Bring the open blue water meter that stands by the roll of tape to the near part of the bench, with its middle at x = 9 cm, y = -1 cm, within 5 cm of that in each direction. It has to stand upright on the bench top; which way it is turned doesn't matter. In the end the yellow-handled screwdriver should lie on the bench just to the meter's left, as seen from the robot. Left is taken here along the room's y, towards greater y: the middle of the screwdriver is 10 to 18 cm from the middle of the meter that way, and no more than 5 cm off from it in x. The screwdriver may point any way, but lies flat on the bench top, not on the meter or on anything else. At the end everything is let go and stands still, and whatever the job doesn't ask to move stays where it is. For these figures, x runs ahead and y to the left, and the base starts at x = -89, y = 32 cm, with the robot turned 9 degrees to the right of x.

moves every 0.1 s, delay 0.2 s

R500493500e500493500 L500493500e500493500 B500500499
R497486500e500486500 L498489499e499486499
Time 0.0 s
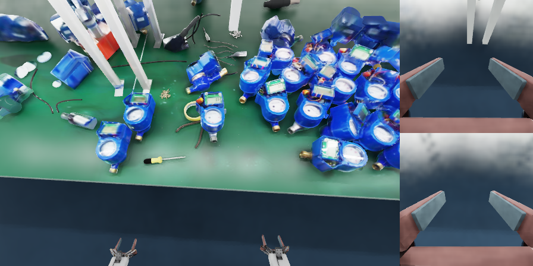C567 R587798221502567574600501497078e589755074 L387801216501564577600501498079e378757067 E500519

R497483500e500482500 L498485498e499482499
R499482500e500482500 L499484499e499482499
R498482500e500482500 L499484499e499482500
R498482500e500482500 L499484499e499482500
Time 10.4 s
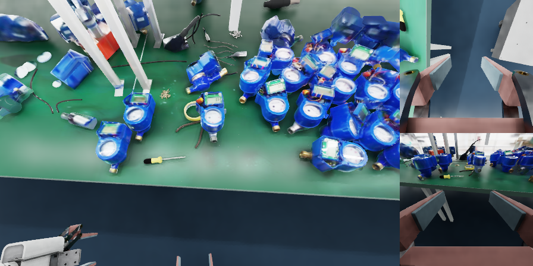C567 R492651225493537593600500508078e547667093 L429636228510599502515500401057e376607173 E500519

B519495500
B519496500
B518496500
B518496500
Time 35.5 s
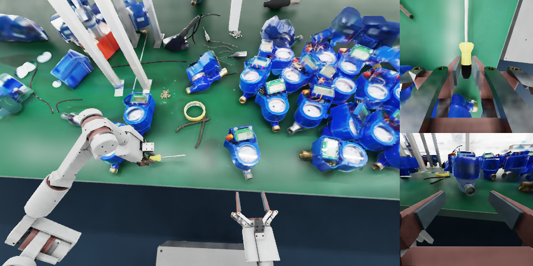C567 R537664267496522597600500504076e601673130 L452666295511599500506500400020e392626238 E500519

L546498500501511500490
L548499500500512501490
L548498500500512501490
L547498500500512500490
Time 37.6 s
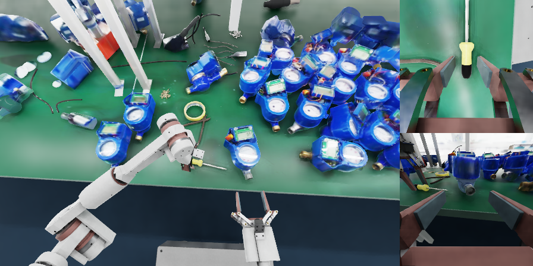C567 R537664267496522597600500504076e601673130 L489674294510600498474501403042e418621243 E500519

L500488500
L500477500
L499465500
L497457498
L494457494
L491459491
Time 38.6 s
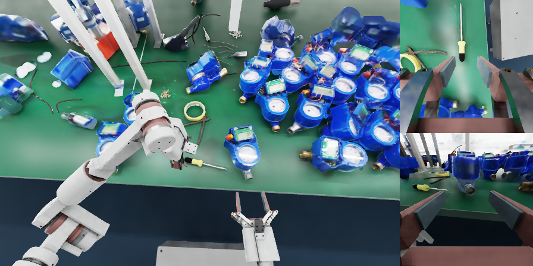C567 R537664267496522597600500504076e601673130 L485649290509600498474501403042e417612247 E500519

hold
hold
hold
hold
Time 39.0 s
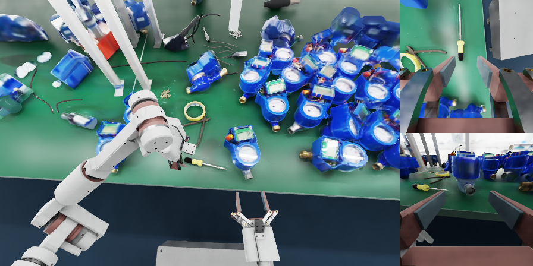C567 R537664267496522597600500504076e601673130 L484648289509600498474500403042e416611247 E500519

hold
hold
hold
hold
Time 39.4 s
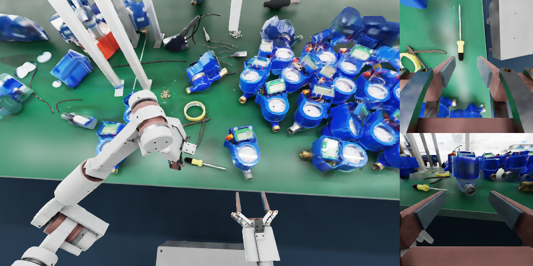C567 R537664267496522597600500504076e601673130 L484648289509600498474500403042e416611247 E500519

hold
hold
hold
hold
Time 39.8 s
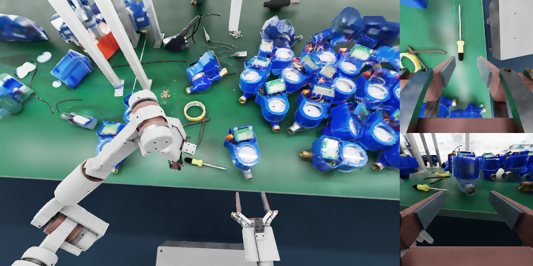C567 R537664267496522597600500504076e601673130 L484648289509600498474500403042e416611247 E500519

done
